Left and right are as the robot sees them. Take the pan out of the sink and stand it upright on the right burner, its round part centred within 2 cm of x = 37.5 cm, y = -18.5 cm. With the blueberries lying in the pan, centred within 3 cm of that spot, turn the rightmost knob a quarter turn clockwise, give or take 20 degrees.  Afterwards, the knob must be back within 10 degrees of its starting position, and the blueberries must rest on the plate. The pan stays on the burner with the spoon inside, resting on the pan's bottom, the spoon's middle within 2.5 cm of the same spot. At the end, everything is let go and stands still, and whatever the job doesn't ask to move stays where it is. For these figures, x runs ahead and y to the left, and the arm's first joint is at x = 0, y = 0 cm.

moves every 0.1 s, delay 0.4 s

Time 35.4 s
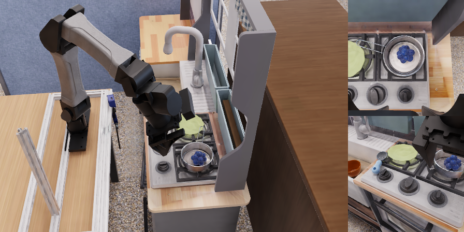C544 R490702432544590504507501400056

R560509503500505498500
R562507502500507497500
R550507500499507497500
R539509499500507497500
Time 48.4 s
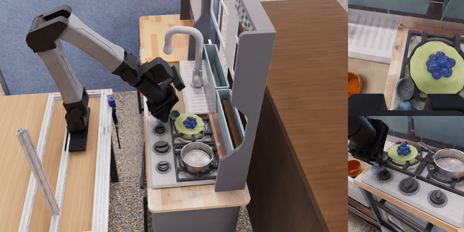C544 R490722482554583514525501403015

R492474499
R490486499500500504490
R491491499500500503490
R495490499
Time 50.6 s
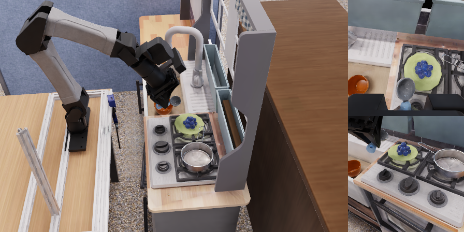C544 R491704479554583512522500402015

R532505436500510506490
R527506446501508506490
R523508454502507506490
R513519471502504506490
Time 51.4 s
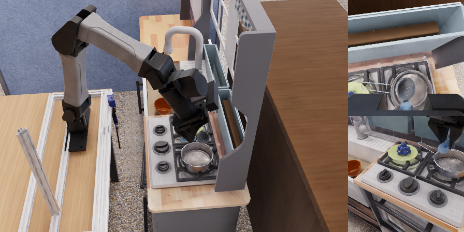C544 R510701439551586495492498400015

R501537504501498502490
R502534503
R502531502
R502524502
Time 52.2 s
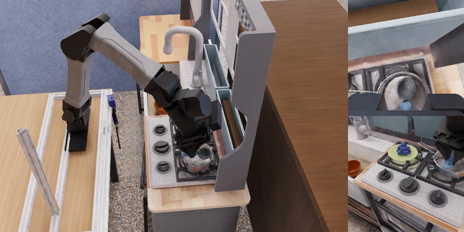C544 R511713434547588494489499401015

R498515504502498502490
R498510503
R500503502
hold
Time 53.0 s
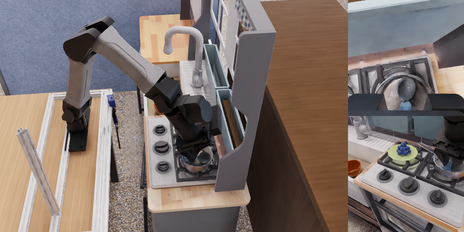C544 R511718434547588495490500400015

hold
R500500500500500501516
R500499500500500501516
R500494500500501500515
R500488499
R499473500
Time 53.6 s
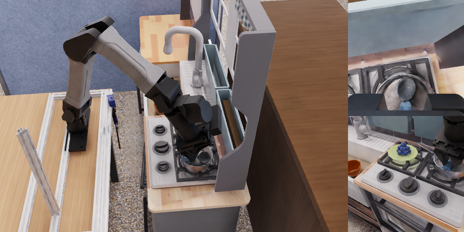C544 R511718435547588496491501400015

R500457500
R493450501499501499500
R483449502
R462458508499501500540
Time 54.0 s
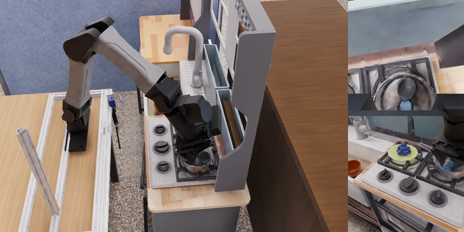C544 R511718435546589497491501400030

R449468511499500502540
R445479511500500504531
R448487510501500505510
R463491508501500504500
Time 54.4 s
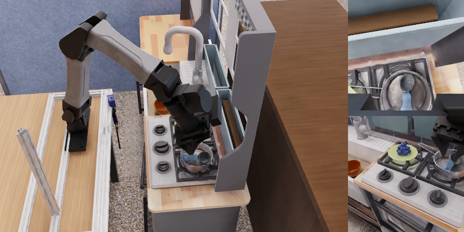C544 R509707436546589496491501400036

R473493506
R484494505
R490494503
R493494502
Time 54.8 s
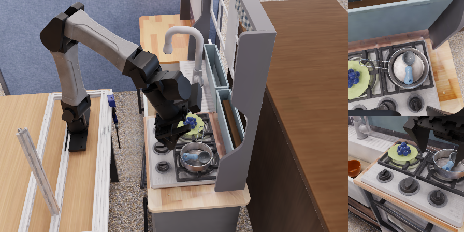C544 R495701438545589496490500400072

R494494501
R494494501
R494494501
R495494501
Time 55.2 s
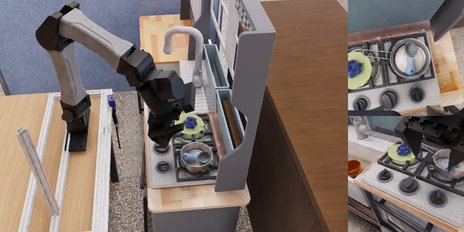C544 R491700439543590496491500400072

R497496501
hold
hold
hold
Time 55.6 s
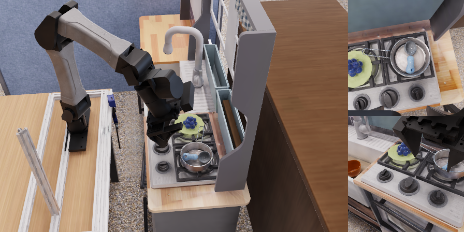C544 R490699440543590496491500400072

hold
hold
hold
hold
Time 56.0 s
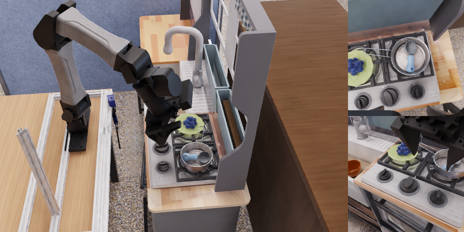C544 R490699440543590496491500400072

hold
hold
hold
hold
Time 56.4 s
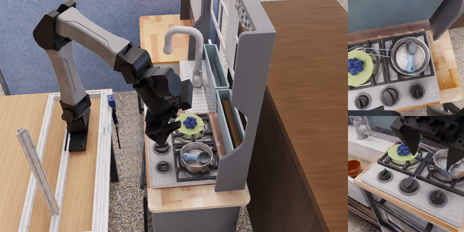C544 R489699440543590496491500400072

hold
hold
hold
hold
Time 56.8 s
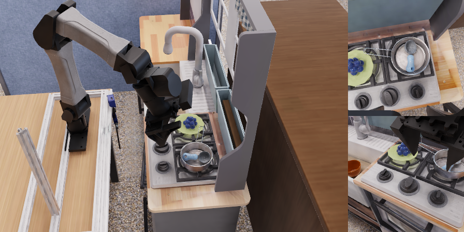C544 R489699440543590496491500400072

done
